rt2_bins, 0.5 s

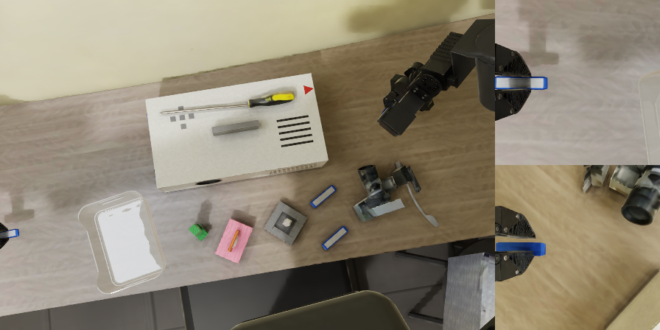R 434 -327 79, 0 0 -100, 77 64 0, 17. L 288 552 68, 2 -19 -98, -100 -4 -1, 17. Camera 202 34 990, 16 -3 -99, -16 -99 0

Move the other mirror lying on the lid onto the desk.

0 141 82 113 127 128 98 255 125 139 100 130 129 136 255
